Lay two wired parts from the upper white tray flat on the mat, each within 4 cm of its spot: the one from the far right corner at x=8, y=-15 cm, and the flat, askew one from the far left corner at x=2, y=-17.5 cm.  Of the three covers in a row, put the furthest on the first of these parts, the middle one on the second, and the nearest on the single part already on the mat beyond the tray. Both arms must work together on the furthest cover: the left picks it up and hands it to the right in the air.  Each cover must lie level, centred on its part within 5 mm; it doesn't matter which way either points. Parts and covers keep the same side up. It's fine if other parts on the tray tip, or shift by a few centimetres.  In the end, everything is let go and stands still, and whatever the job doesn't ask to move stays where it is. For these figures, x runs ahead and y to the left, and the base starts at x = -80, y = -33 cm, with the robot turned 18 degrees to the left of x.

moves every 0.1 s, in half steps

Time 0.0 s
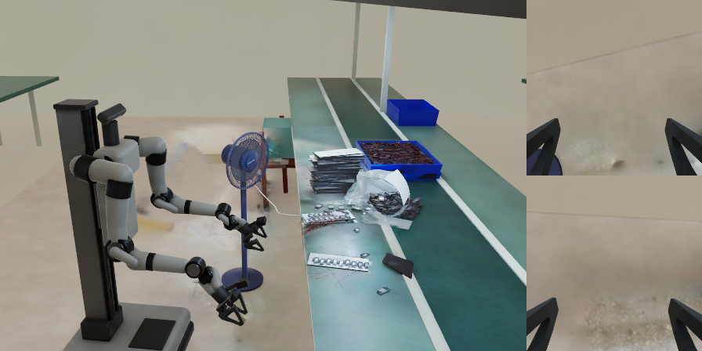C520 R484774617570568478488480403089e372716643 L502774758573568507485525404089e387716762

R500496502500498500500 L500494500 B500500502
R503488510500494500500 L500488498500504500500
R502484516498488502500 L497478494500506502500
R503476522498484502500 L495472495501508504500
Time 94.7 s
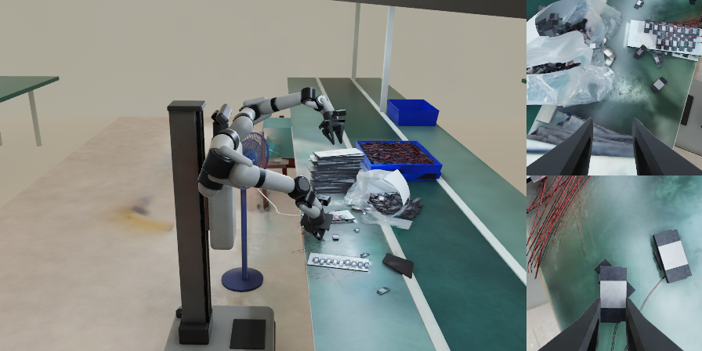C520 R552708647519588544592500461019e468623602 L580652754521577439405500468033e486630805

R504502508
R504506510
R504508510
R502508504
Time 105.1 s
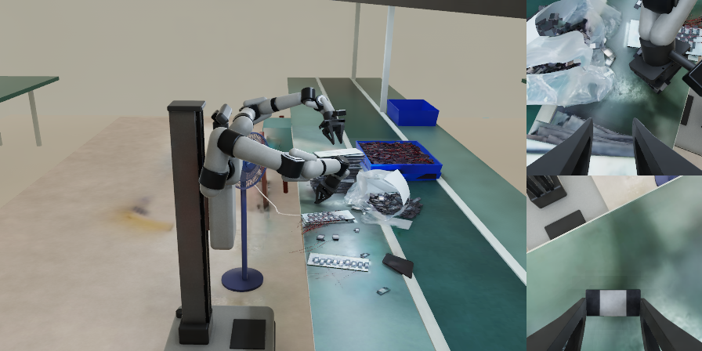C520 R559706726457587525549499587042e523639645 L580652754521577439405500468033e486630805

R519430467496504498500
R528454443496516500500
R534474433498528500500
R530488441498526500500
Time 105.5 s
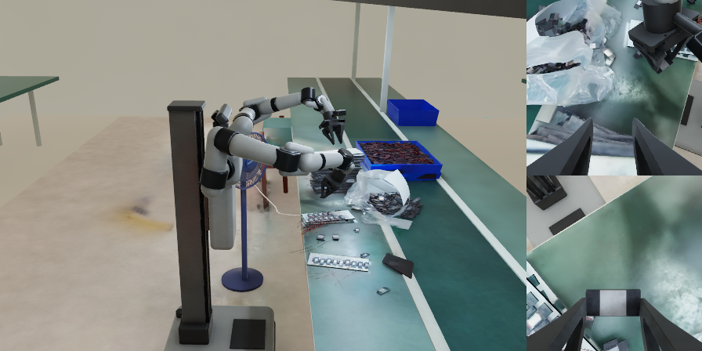C520 R565696715461587529559500581042e520632640 L580652754521577439405500468033e486630805

R532494443500524500500
R530500439500524500500
R534504431498526500500
R525504449498518502500e488488484
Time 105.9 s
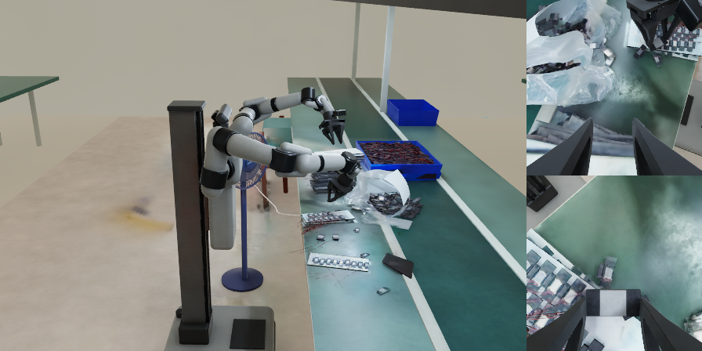C520 R571696704466587534570500571042e517630634 L580652754521577439405500468033e486630805

R525502455500518502500
R530500445500522500500
R536498433500526500500
R528500445498520500500
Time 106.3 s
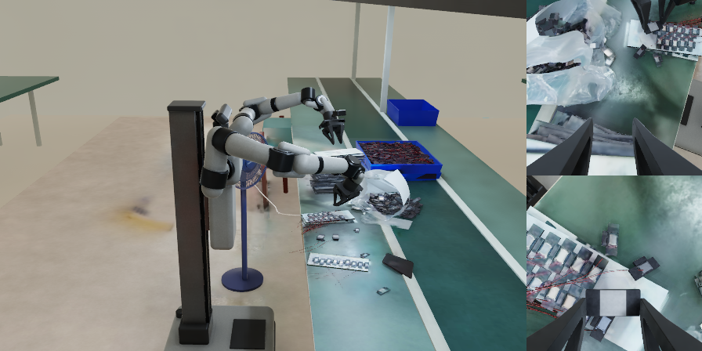C520 R576697696469587538578500563042e515629631 L580652755521577439405500468033e486630805

R527502449498520500500
R530502445500522500500
R534502439500524500500
R538506427500528502500
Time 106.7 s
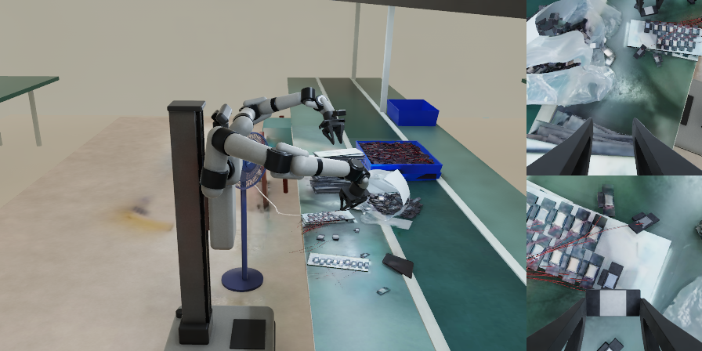C520 R581697686475588541585500552042e513629629 L580652755521577439405500468033e486630805

R538506431500530502500
R527504451500522500500
R519510461500518500500
R519514465502520500500
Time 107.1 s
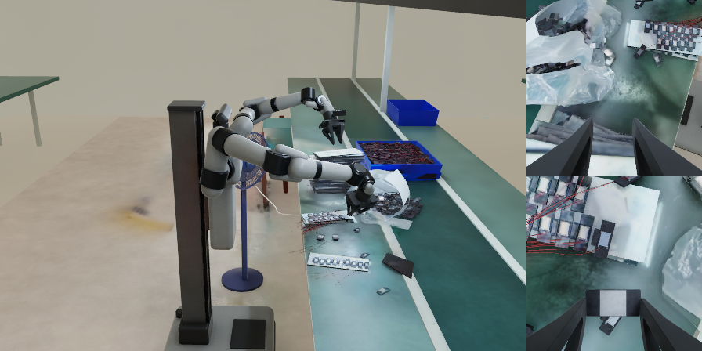C520 R587699675482588545593500538042e512630626 L580652755521577439405500468033e486630805

R513512474500516502500
R509518476500508502500
R508522484
R506526484
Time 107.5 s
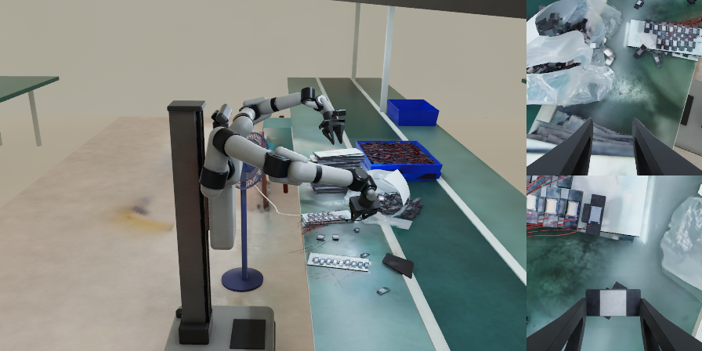C520 R590702670485587546595500531042e512631625 L580652755521577439405500468033e486630805

R502520490
R502512500
R502512502
R502516502
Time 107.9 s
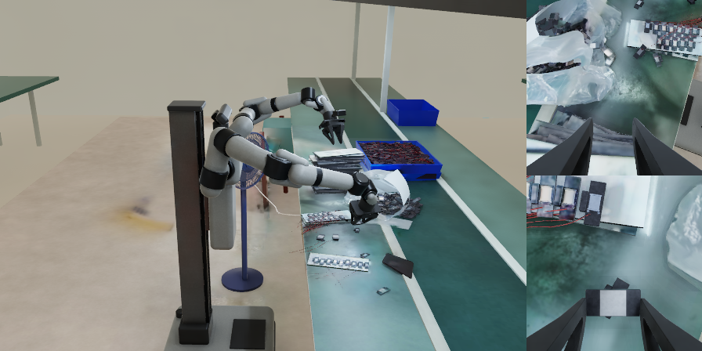C520 R590705669484587546595500532042e512633625 L580652755521577439405500468033e486630805

R500516500
R500514500
R500514500
R500510502
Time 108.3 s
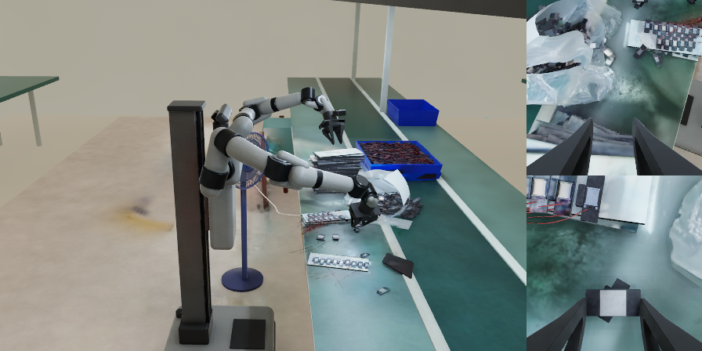C520 R590707669485587546595500531042e513634625 L580652755521577439405500468033e486630805

R500506502
hold
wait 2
R500504496
R500506494
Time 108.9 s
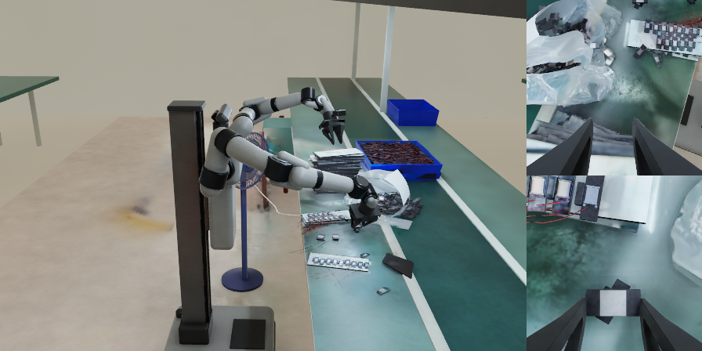C520 R590708669484587546595500532042e513635625 L580652755521577439405500468033e486630805

R500510494
R500510496
R500508498
R500506500
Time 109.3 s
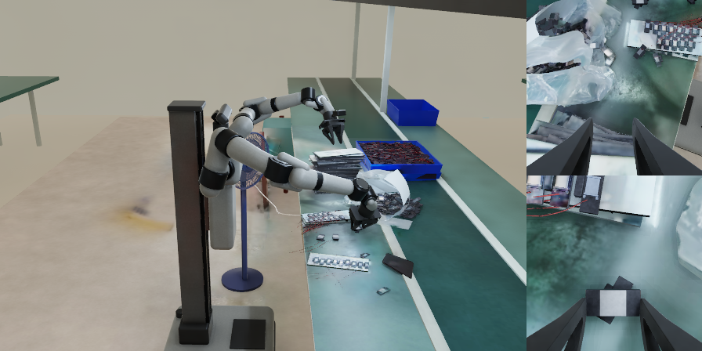C520 R590710668484587546595500532042e513636625 L580652755521577439405500468033e486630805

R500504502
hold
hold
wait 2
R500500500500500500519
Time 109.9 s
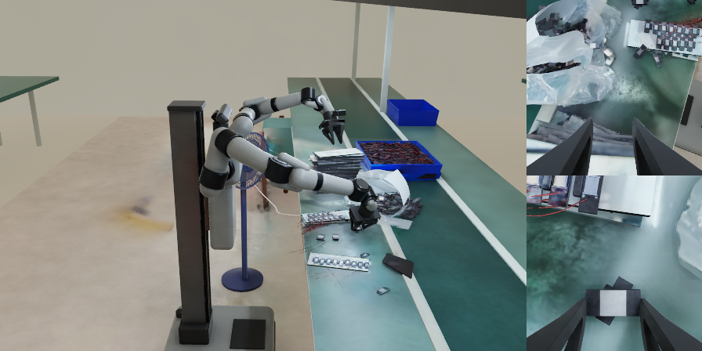C520 R590710668484587546595500532045e513636625 L580652755521577439405500468033e486630805

R500500500500500500519
R500500500500500500513
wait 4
R500494498
R502486496
R504468490
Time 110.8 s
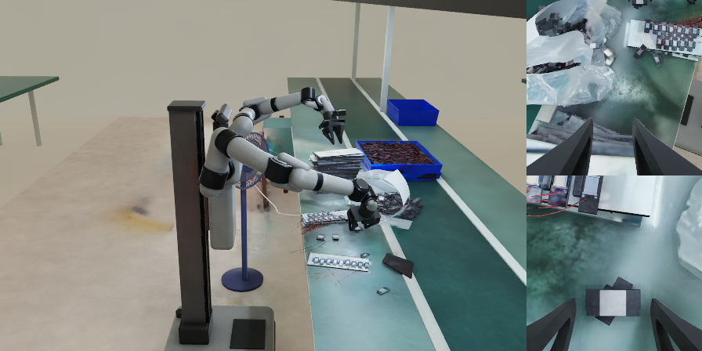C520 R590710668484587546595500532060e513636625 L580652755521577439405500468033e486630805

R504452486
R507442482
R507442478
R505452480
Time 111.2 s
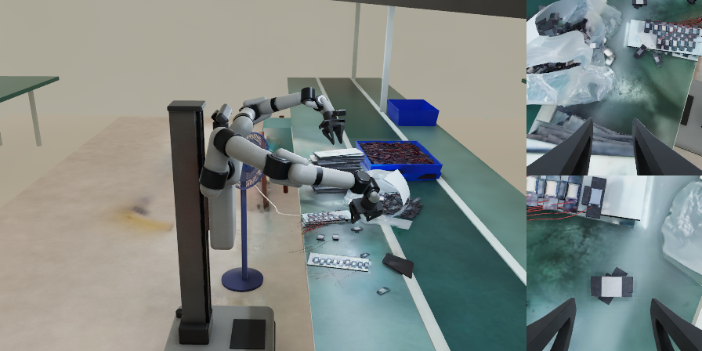C520 R591701666484587546595500532060e512632625 L580652755521577439405500468033e486630805

R502460484
R502472488
R500480490
R500488494
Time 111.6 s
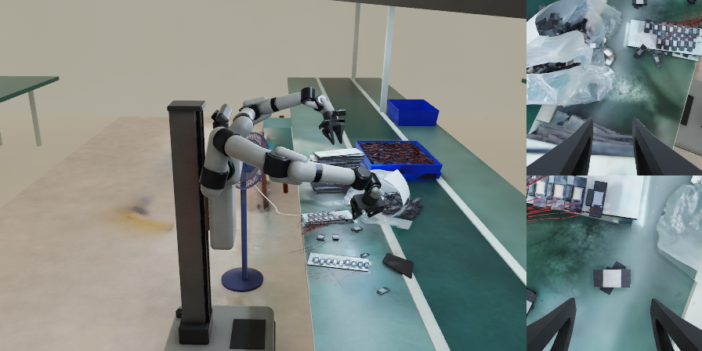C520 R592697665484587546595500532060e512631625 L580652755521577439405500468033e486630805

R498490496
R498490496
R498490496
R498492496
R498494496
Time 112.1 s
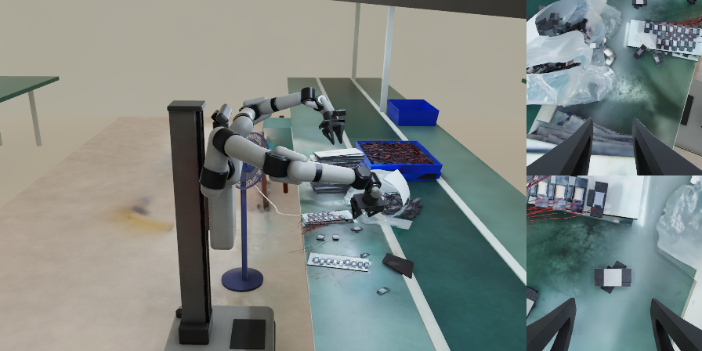C520 R591696664484587546595500532060e512631625 L580652755521577439405500468033e486630805

R500494496
R500496498
hold
hold
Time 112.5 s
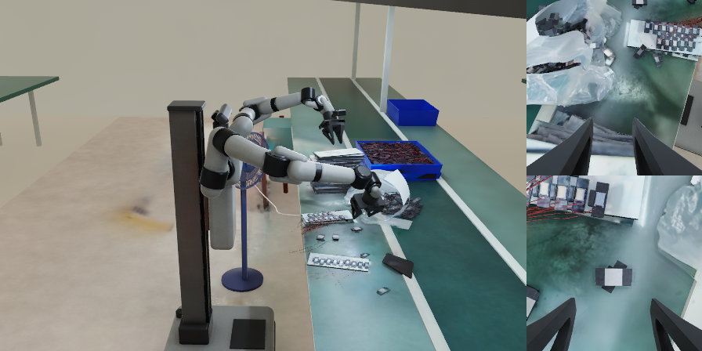C520 R591696664484587546595500532060e511630625 L580652755521577439405500468033e486630805

hold
hold
hold
hold
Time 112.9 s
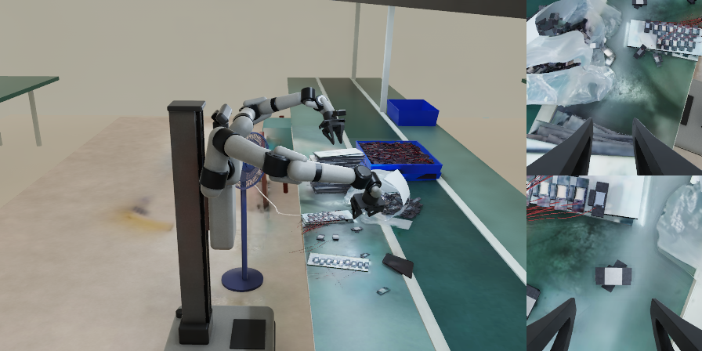C520 R591696664484587546595500532060e511630625 L580652755521577439405500468033e486630805

hold
hold
hold
hold
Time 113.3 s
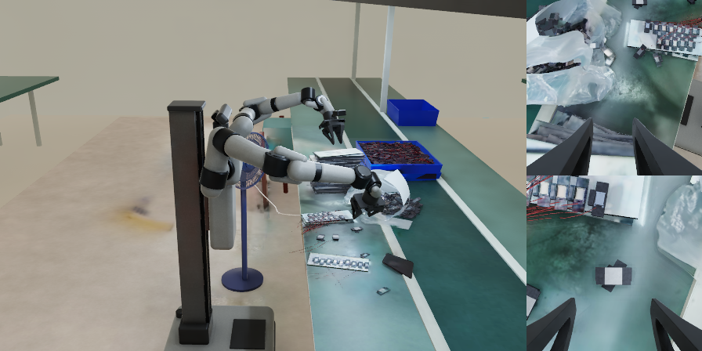C520 R591696664484587546595500532060e511630625 L580652755521577439405500468033e486630805

hold
hold
hold
hold
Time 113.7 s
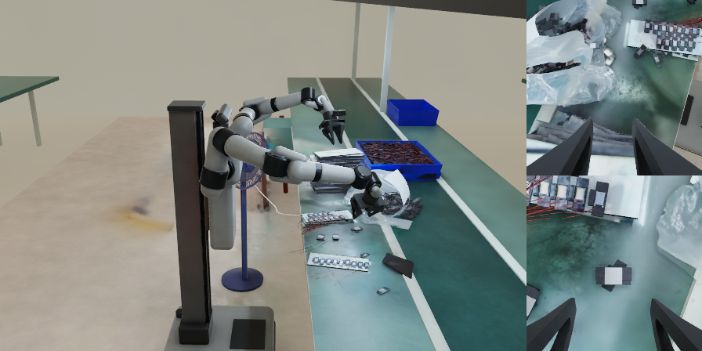C520 R591696664484587546595500532060e511630625 L580652755521577439405500468033e486630805

done
